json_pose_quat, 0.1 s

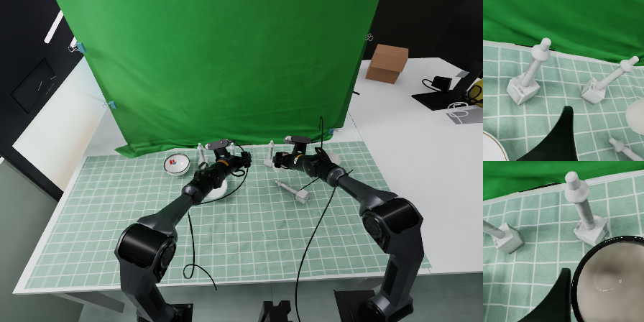R 500 -98 137, 65 27 -71, 6 -95 -30, 75. L 473 79 196, 76 -39 -52, -17 -89 43, 73. Camera -84 70 855, 64 0 -77, -3 -100 -2
{"right": {"position": [0.500, -0.098, 0.137], "rotation": [0.152, -0.925, 0.022, -0.347], "gripper": 0.075}, "left": {"position": [0.473, 0.079, 0.196], "rotation": [0.234, 0.871, 0.020, 0.431], "gripper": 0.073}}

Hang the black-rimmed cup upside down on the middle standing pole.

{"right": {"position": [0.482, -0.084, 0.163], "rotation": [0.233, -0.886, 0.087, -0.391], "gripper": 0.068}, "left": {"position": [0.450, 0.077, 0.204], "rotation": [0.289, 0.879, 0.074, 0.372], "gripper": 0.079}}
